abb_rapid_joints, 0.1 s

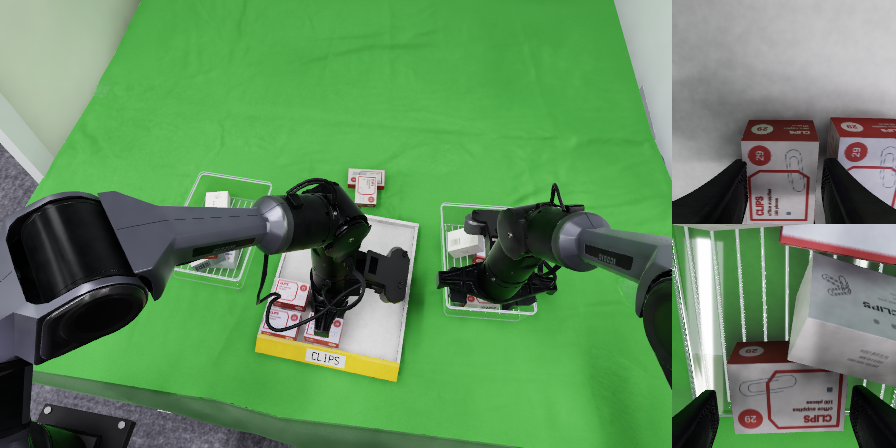R joints 17 112 -56 -4 38 13, 308 -223 24, 1 0 -100, 9 -100 0, 69. L joints -46 123 -83 0 56 43, 271 3 44, 0 0 -100, -100 6 0, 37. Camera 12 -38 689, 51 8 -85, 15 -99 0
T_ROB_R: MoveAbsJ [16.5,111.5,-55.8,-3.9,37.9,13.5], vmax, fine, tool0;
T_ROB_R: g_MoveTo 68.5;
T_ROB_L: MoveAbsJ [-46.4,123.5,-83.3,0.4,55.5,43.5], vmax, fine, tool0;
T_ROB_L: g_MoveTo 37.2;

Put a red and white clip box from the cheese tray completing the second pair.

T_ROB_R: g_MoveTo 66.0;
T_ROB_L: g_MoveTo 29.0;
